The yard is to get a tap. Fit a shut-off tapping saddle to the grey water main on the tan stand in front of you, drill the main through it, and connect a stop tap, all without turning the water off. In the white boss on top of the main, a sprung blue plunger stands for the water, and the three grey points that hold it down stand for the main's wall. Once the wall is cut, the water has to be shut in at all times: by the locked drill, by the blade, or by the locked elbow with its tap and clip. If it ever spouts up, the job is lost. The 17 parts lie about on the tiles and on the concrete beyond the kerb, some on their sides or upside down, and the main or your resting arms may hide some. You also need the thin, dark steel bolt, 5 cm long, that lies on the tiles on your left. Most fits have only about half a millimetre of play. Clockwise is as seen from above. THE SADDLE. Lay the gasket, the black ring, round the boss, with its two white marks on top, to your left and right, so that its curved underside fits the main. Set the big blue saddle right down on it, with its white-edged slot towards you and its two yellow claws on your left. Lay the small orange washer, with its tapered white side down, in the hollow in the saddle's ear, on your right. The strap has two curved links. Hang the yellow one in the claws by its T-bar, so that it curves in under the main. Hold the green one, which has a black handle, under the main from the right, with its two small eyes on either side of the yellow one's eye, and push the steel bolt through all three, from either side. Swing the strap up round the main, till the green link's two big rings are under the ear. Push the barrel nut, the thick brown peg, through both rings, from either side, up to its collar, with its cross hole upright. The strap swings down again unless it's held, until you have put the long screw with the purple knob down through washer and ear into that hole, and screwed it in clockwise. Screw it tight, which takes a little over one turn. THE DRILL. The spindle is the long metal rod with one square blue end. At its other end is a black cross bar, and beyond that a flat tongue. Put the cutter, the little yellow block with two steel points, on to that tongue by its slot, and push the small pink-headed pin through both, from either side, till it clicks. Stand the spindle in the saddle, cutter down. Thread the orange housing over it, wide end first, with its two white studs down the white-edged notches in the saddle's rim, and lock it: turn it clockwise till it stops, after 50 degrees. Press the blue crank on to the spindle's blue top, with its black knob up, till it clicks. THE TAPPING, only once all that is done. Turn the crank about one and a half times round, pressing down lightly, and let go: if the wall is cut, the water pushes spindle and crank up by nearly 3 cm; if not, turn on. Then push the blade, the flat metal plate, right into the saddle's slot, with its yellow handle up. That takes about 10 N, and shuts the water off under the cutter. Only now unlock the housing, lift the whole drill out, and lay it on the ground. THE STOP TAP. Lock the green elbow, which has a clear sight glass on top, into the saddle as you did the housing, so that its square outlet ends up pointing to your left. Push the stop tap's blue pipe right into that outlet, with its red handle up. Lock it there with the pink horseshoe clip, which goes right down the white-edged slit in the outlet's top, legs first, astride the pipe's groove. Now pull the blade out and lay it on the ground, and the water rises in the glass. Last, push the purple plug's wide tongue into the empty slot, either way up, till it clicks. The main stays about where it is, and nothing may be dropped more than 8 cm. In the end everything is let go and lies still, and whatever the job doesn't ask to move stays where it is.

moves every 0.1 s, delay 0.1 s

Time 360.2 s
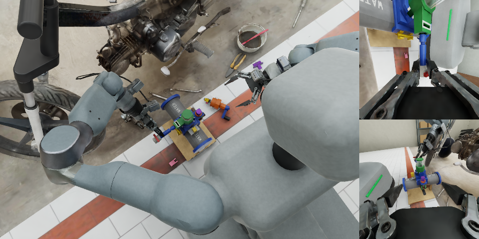C575 R545770346414535462461503592101e664673357 L482783309558569457542429443016e427674273

L505500504e504484517
hold
hold
hold
hold
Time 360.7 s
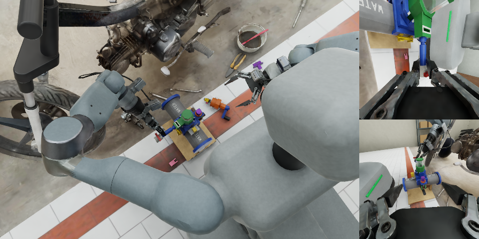C575 R545770346414535462461503592101e664673357 L483783310558569457542429443016e428671277

L503499502
L506499504
L508500506e505492514
L509500506e506489517
L502500502
L501500501
L504500503
